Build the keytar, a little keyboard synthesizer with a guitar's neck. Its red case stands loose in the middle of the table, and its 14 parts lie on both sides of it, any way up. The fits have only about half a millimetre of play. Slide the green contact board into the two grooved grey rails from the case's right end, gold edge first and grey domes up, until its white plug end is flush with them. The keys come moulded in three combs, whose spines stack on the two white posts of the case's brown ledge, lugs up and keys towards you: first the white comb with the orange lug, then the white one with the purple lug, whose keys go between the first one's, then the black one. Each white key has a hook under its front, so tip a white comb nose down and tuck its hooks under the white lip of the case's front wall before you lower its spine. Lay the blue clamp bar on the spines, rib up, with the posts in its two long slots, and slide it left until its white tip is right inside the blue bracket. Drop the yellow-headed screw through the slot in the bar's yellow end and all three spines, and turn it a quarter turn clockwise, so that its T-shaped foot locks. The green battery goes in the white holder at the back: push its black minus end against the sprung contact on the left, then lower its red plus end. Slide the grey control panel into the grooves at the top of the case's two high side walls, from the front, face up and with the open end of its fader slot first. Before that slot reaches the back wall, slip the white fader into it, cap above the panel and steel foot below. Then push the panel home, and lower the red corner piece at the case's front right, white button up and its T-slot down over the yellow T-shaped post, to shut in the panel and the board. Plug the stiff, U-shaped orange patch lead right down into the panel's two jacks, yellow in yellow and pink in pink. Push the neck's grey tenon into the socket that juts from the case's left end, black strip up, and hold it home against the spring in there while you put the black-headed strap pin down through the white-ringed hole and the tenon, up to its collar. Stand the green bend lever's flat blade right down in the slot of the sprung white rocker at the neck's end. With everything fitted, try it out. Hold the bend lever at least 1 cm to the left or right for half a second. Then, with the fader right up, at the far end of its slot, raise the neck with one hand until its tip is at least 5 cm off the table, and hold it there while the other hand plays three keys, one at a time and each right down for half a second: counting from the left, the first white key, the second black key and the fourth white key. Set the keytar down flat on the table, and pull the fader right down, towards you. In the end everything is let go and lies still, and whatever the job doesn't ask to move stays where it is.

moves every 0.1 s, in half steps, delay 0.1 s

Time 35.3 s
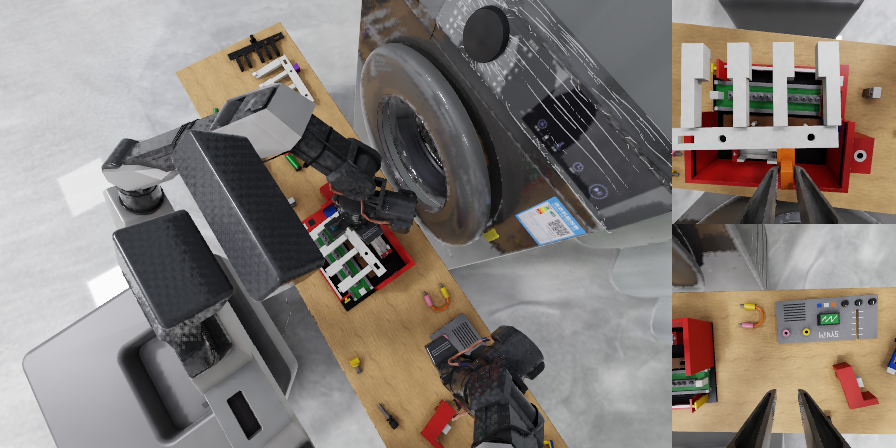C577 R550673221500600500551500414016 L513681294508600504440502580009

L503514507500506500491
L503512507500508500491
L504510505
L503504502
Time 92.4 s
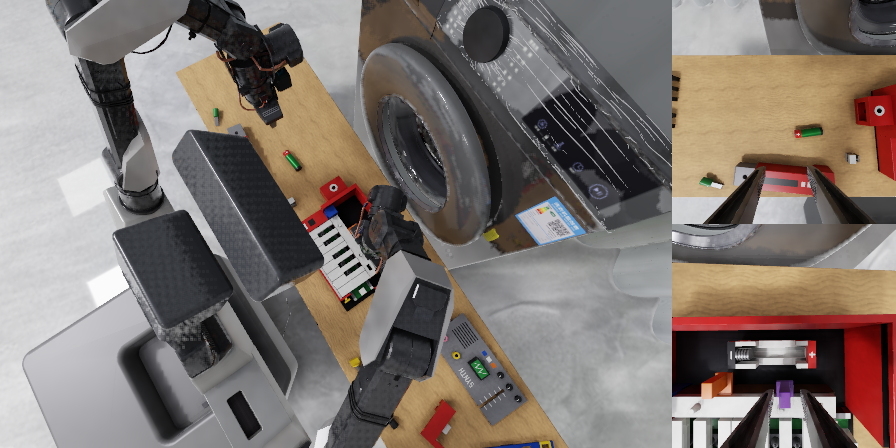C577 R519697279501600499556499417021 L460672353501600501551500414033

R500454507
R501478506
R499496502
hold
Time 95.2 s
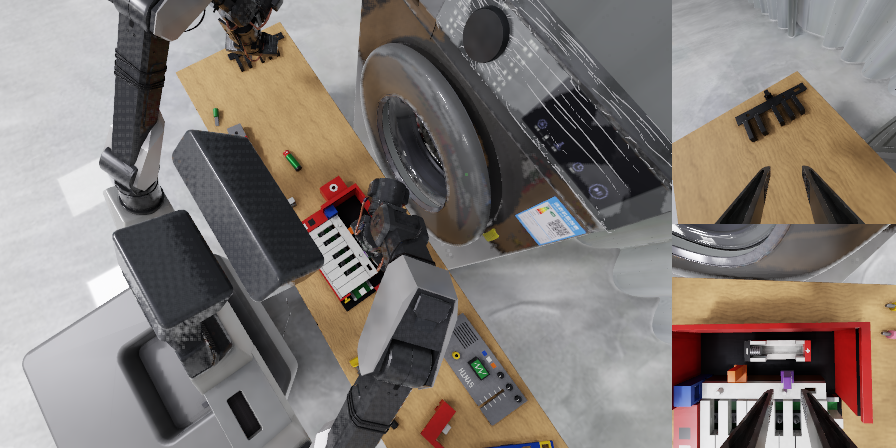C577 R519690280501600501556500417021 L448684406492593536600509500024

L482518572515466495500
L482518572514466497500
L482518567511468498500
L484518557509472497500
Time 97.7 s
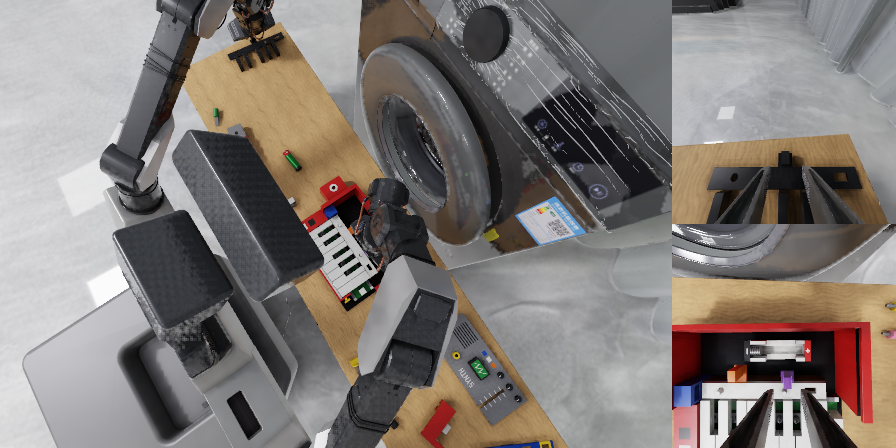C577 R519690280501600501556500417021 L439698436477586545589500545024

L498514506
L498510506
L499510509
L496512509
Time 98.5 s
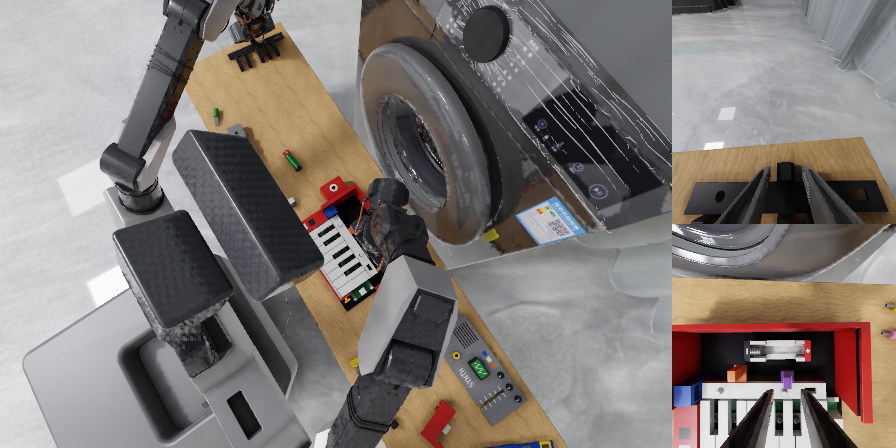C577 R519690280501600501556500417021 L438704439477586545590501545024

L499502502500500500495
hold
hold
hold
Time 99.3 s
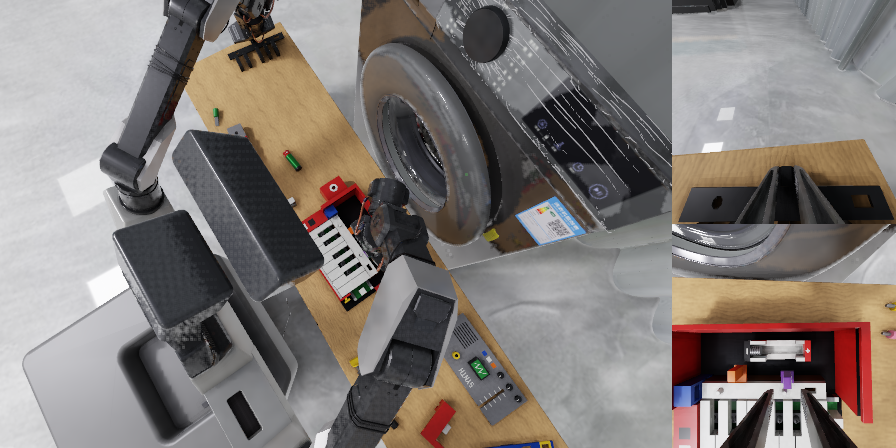C577 R519690280501600501556500417021 L438704440477586545590501544009

L501500498500500500491
L500500500500500500491
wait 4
R511488476 L493478481
R522474455 L487456461
R533464443 L484438451
R525472469 L495452475
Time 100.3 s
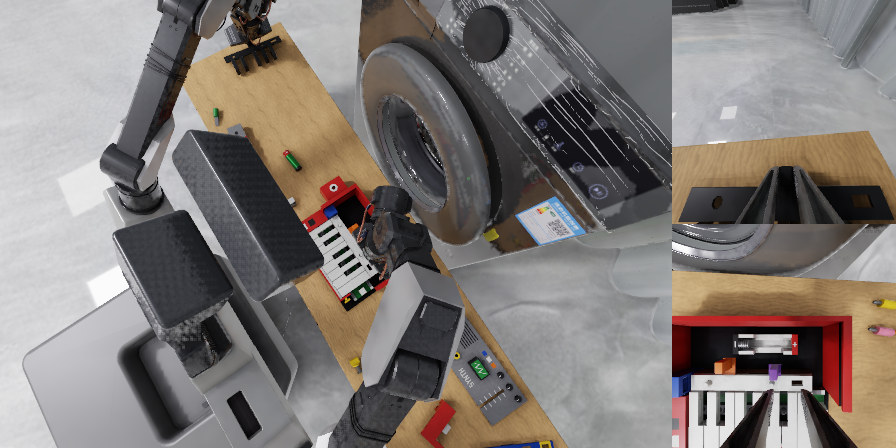C577 R521688274501600499557499418021 L436701434476587544589502545009

R525478461503504499500 L493454474
R529484448 L489456459501502498491
R540480431500504500500 L485444447
R530482458 L493454471
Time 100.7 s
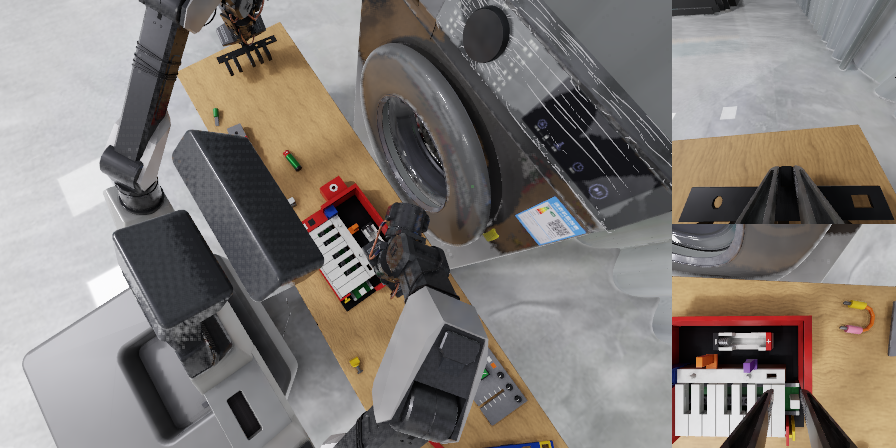C577 R526685265501600499557499418021 L434693427477587544590502544009

R528482456 L502470463503506499491
R528484446502504501500 L510482444501510498491
R538480431500506500500 L512482427500514500491
R528482456 L515482455501510498491
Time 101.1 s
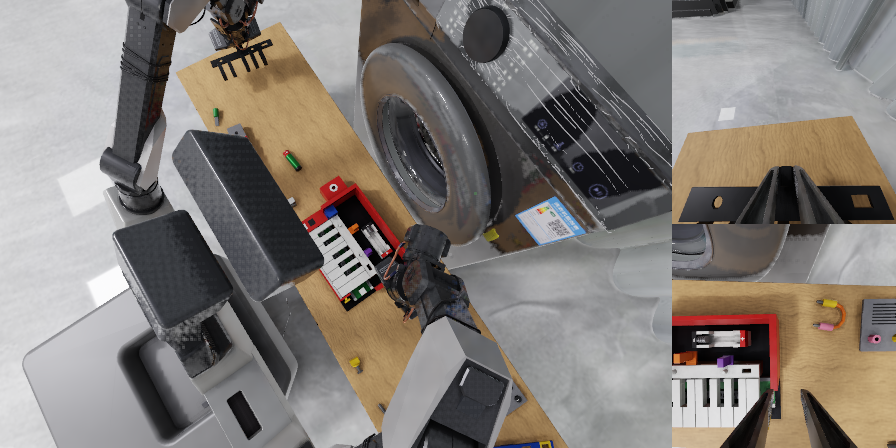C577 R531682255500600499556499417021 L434688418479587546592501540009

R527484455 L518490454501510498491
R531484446 L523498443502514501491
R539482430500506500500 L528502425500518500491
R528484456501506498500 L520498451501512498491
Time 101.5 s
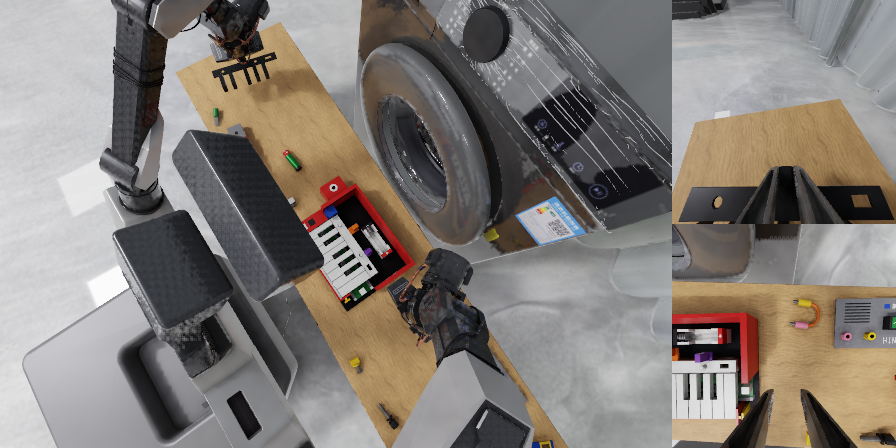C577 R536680245500600499555500417021 L437687407483586548595500533009

R527484455 L518496454500512500491
R529484445 L523498446502516501491
R538480431501506498500 L530500429500518500491
R527484455501506498500 L520498451501512498491
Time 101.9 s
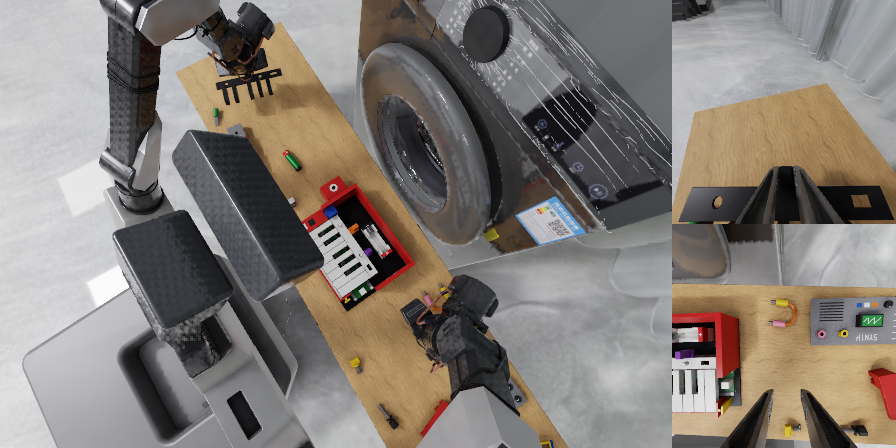C577 R543677233499600499554500416021 L442687395488586549598501522009

R527486455 L521498454501512498491
R529486445 L523498443501514498491
R536482430501506498500 L531500427499518497491
R525484452501506498500 L519498453501512498491
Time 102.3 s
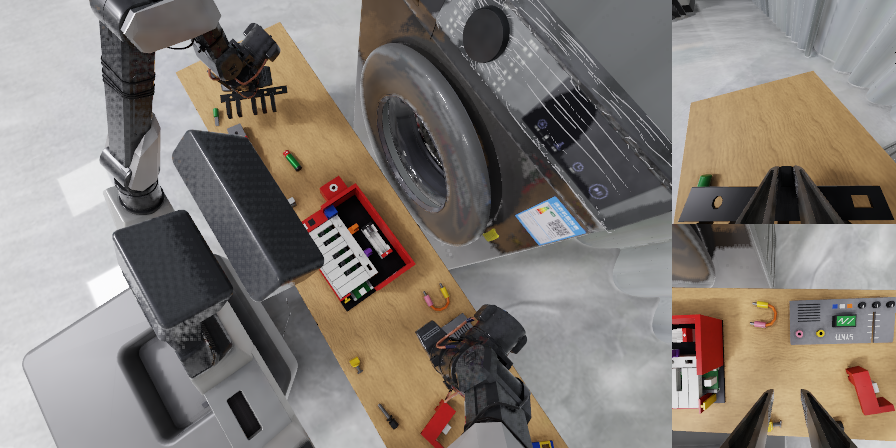C577 R548674224500600501554501416021 L446687384493586550599500513009

R510492478 L522498452500514500491
R501498496 L527498444502516501491
L535498428499520497491
L523498453499512497491
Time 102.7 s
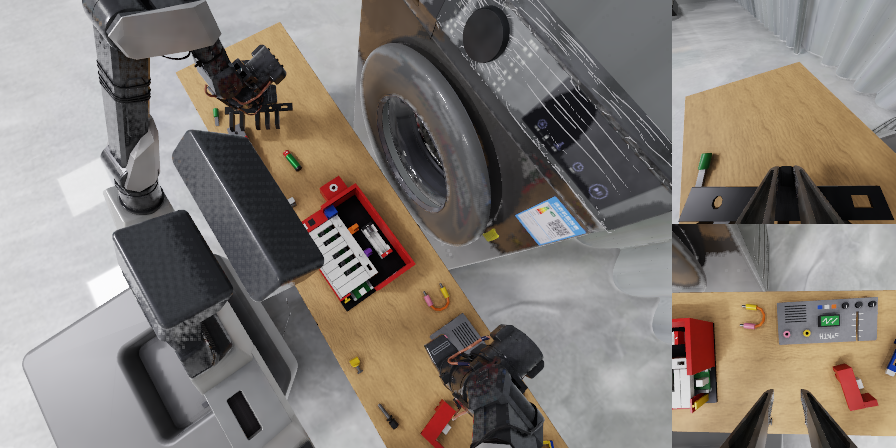C577 R550673221501600501552500415021 L450687376497586551600500505009

L522498455501512498491
L526498445503516499491
L535498428498520499491
L523498453498512499491
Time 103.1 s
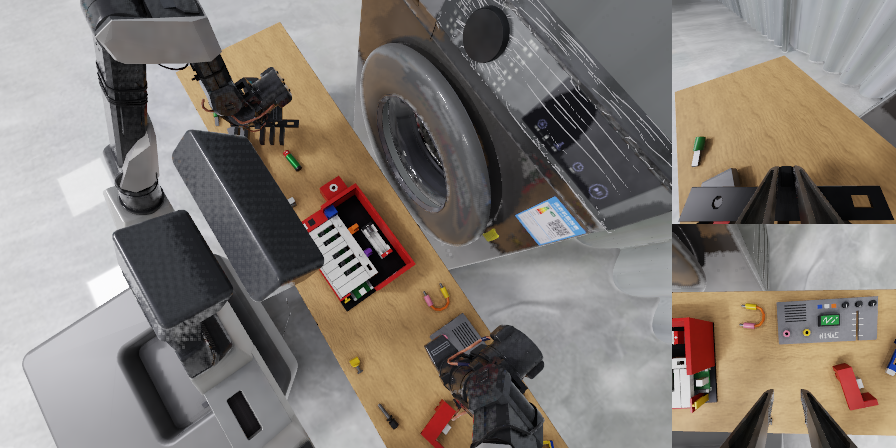C577 R550673221501600501552500415021 L455687365502586551600500496009

L525498454498514499491
L529496445501516498491
L537498429500520500491
L521500454499514502491
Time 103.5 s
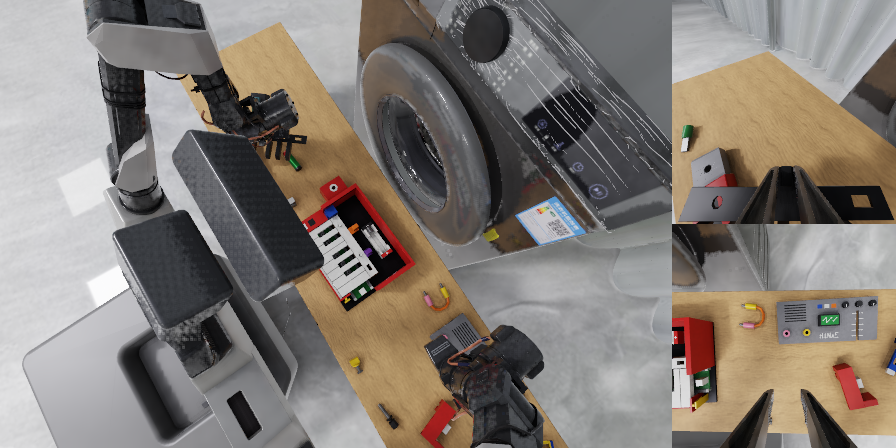C577 R550673221501600501552500415021 L461687354509586551599499485009

L525500454500514500491
L532496447501516498491
L543498430498522499491
L527498455500514500491
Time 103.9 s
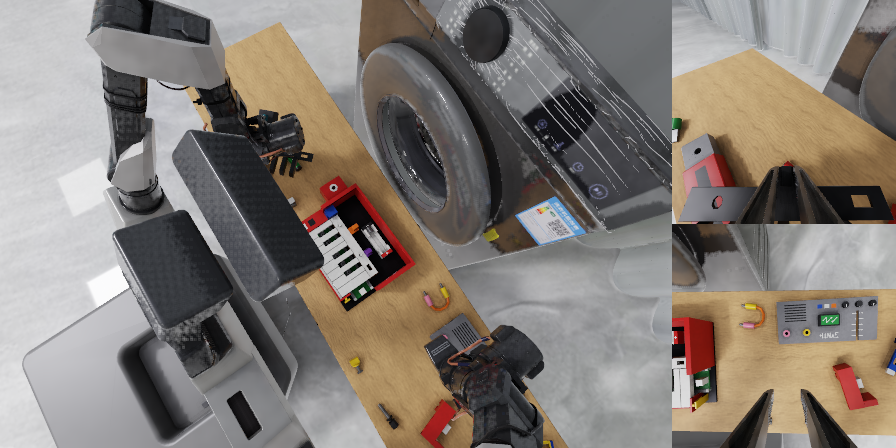C577 R550673221501600501552500415021 L467686344514586550597499475009

L528498456500514500491
L534496448500516500491
L547496432498522499491
L528498456500514500492
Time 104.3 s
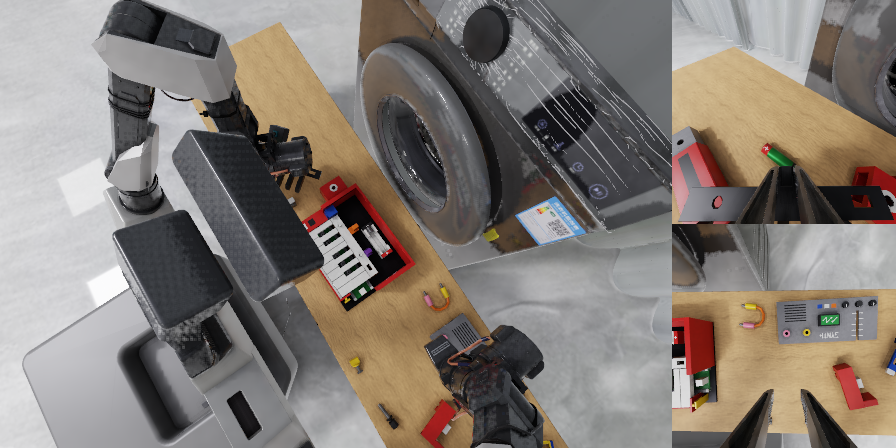C577 R550673221501600501552500415021 L472686336518586548594499467009

L529498459500512500491
L537494450500516500491
L550494435498522499491
L532496459500514500492
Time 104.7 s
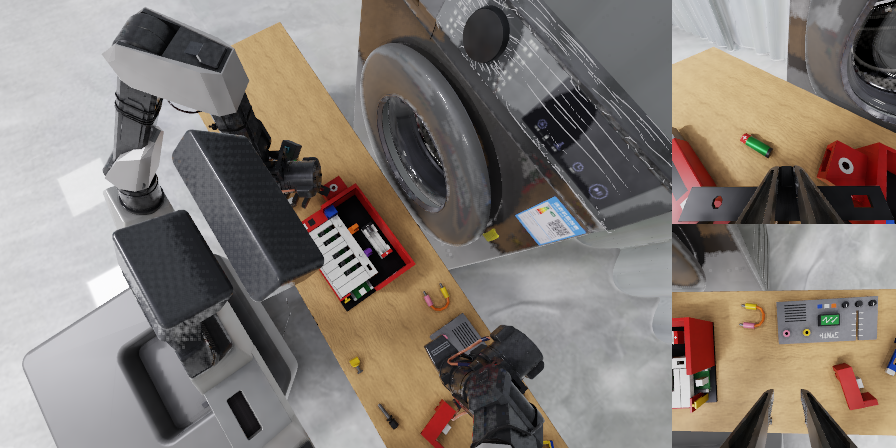C577 R550673221501600501552500415021 L479685326523586546590498457009

L532496461500514500491
L541494452502518501491
L552490439501520498491
L531496460501512498491
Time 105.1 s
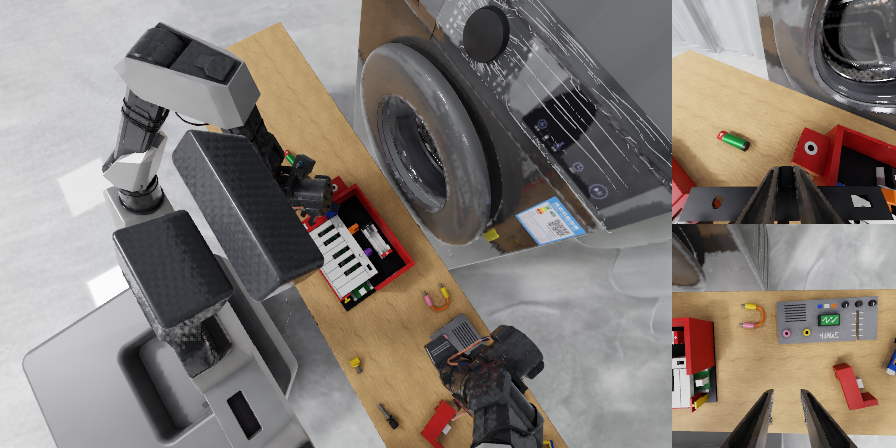C577 R550673221501600501552500415021 L486684318528586543585499448009

L532494461500514500491
L542492454500518500491
L555488441499520497491
L534494463501512498491
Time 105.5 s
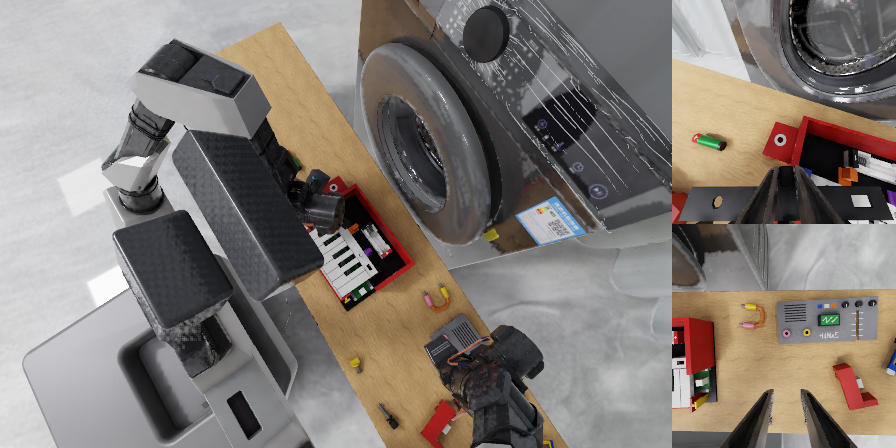C577 R550673221501600501552500415021 L495682308533586539578499437009

L534494463501514498491
L543492456500518500491
L554488442498520499492
L534492463500512500491
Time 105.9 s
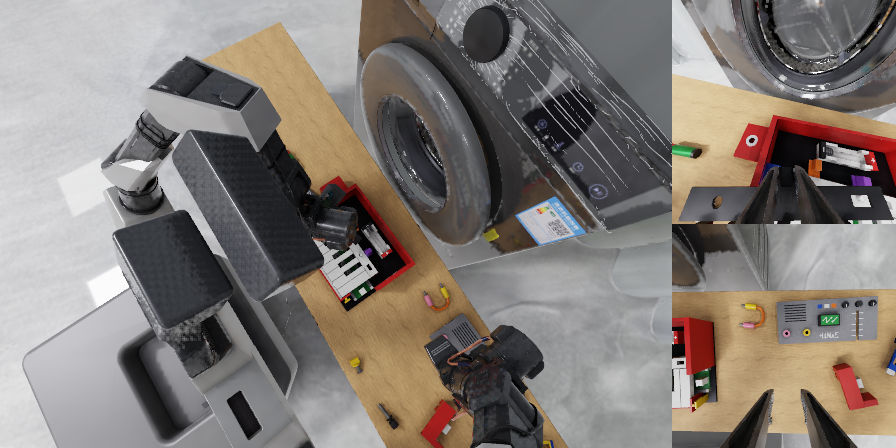C577 R550673221501600501552500415021 L503681300538585536571499429009

L534494463498512499492
L542494458500518500491
L549490451499518497492
L535494461500512500491
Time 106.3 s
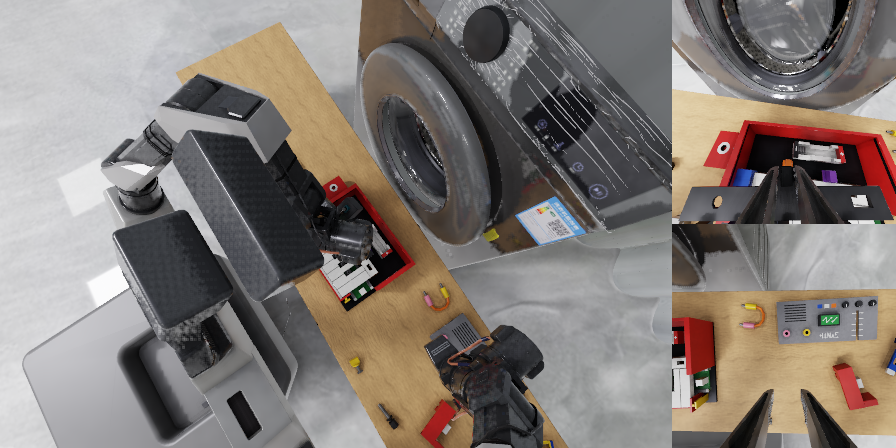C577 R550673221501600501552500415021 L511679293541585532563499422009

L521510475500508500492
L513524487498506499491
L508528491
L505524496500502500492
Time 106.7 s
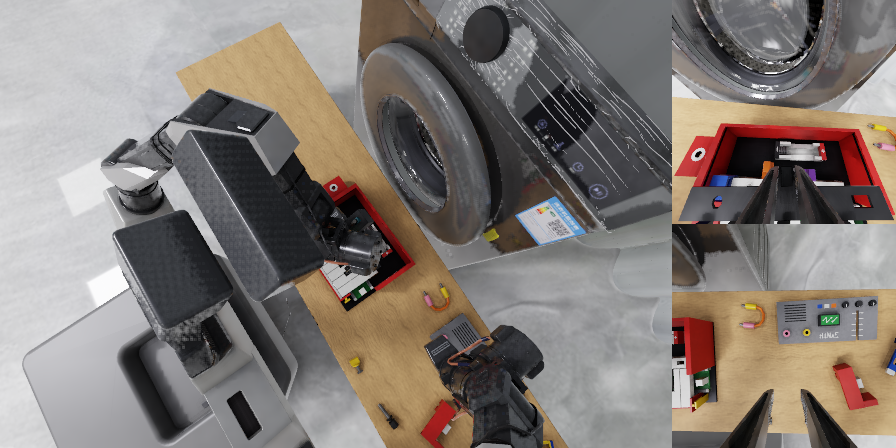C577 R550673221501600501552500415021 L514681289543585530559498420009

L506520499
L506518499500502500491
L506516499
L504516498
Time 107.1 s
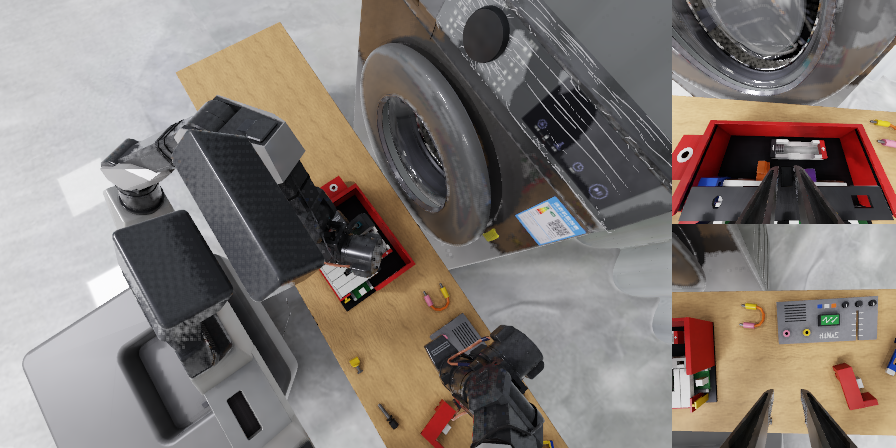C577 R550673221501600501552500415021 L515685288543585529558498419009

L504516498500502500491
L503510499
L501504503
hold
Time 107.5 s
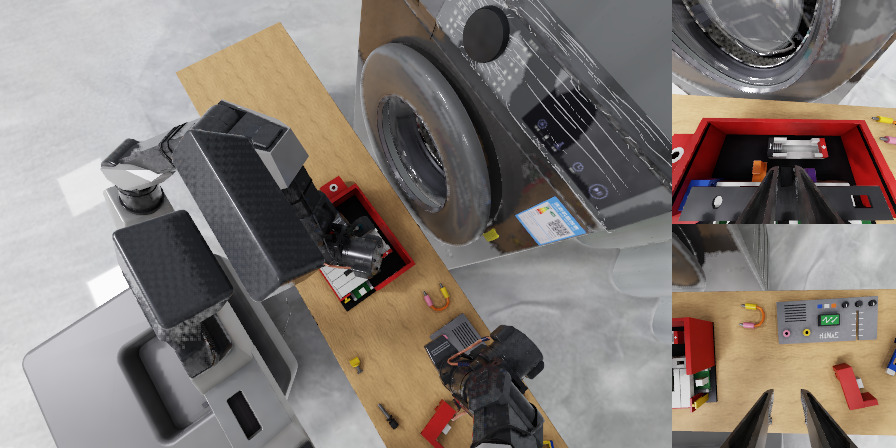C577 R550673221501600501552500415021 L515688287543585529557499418009

hold
hold
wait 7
L498510499501502503491
L496520499
